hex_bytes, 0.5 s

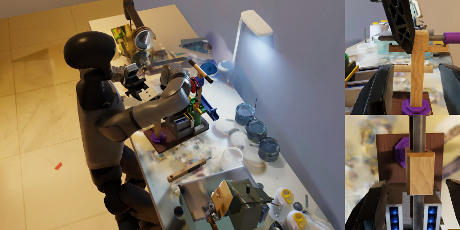R -40 881 797, -21 97 -12, -52 0 85, 49. L -100 880 877, 54 -10 -84, -84 2 -54, 36. Camera 1028, 0 75 67, 100 0 0

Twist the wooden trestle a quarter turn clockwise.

8008008008008008006357FF8058008008008008D8
